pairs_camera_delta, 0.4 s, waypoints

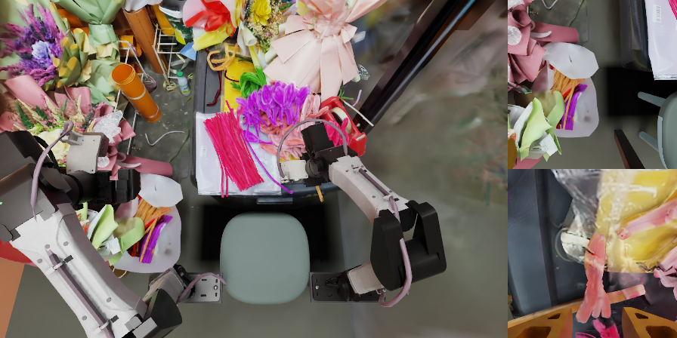R 168 6 860, -4 11 99, -14 -98 10, 27. L -308 24 584, 0 -9 100, 100 1 0, 94. Camera 869, 1 -35 -94

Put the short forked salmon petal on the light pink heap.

R: position x=-1 y=+6 z=+44 rotation rx=-0.1 ry=+0.2 rz=+0.4 grip=+1 | L: position x=+0 y=+0 z=+0
